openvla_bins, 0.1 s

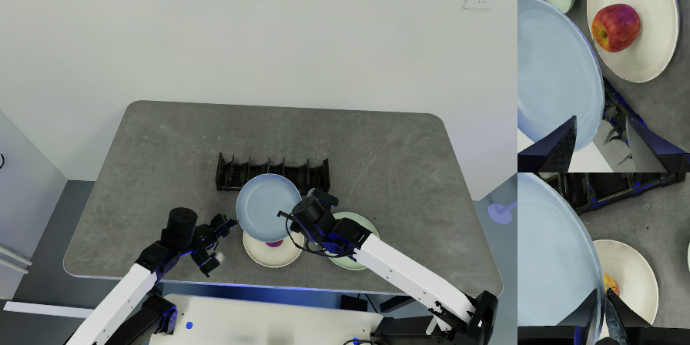R 110 132 837, -20 -3 98, 89 40 20, 5. L -81 149 843, 64 -11 76, -60 54 59, 40. Camera 959, 1 -55 -84

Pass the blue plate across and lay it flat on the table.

128 128 128 128 128 128 0 133 128 133 127 128 128 68
